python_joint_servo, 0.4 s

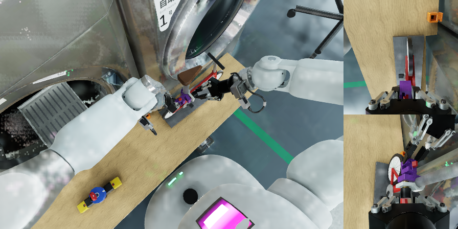R joints 0 -12 -54 125 19 -4 -29, 391 -283 413, 51 40 -76, 84 -5 54, 24. L joints -45 -85 92 -89 92 -32 -23, 413 -200 411, -4 -47 -88, 100 -7 -1, 25. Camera 203 13 1180, 23 -20 -95, -66 -75 0
right.servo_j([-0.008, -0.202, -0.940, 2.183, 0.323, -0.076, -0.504])
right.gripper.move(0.024)
left.servo_j([-0.792, -1.478, 1.601, -1.554, 1.609, -0.555, -0.394])
left.gripper.move(0.025)

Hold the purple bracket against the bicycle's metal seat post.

right.servo_j([0.056, -0.024, -0.813, 2.010, 0.467, -0.236, -0.923])
right.gripper.move(0.008)
left.gripper.move(0.010)
